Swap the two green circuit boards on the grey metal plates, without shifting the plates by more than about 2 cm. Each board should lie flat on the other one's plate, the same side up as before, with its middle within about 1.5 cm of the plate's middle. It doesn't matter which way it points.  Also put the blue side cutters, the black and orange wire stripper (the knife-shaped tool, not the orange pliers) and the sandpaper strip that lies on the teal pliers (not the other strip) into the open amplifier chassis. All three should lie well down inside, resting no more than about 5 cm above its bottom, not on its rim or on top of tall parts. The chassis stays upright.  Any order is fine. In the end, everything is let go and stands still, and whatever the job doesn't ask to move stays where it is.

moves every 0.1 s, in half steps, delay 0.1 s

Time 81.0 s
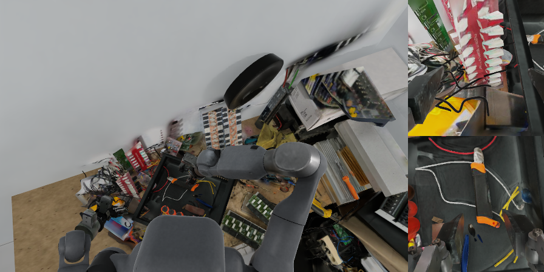C562 R490802354471595511535500594045e576670321 L419794332526559576594502467088e414754186

R500476502
R498488502e488478493
R498496502e486484497
hold
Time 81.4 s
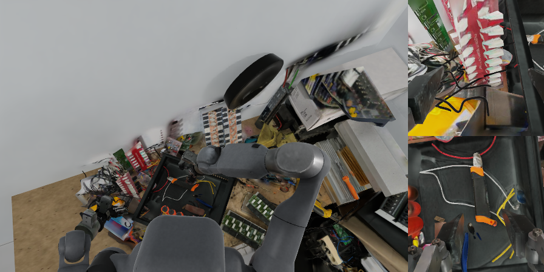C562 R490798355471595511535500594045e575666319 L419794332526559576594502467088e414754186

hold
hold
hold
hold
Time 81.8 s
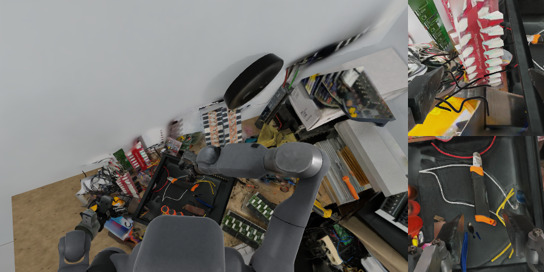C562 R490798355471595511534500594045e574665319 L419794332526559576594502467088e414754186

hold
hold
hold
hold
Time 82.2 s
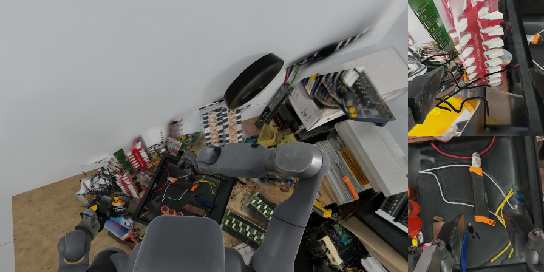C562 R490798355471595511535499594045e574665319 L419794332526559576594502467088e414754186

hold
hold
hold
hold
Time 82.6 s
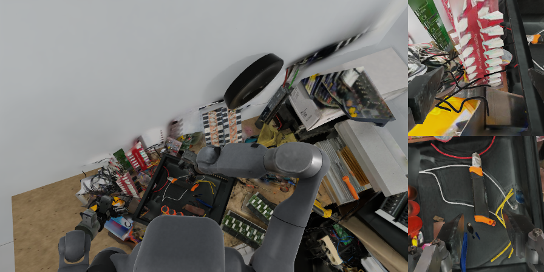C562 R490798355471595511535499594045e574665319 L419794332526559576594502467088e414754186

done
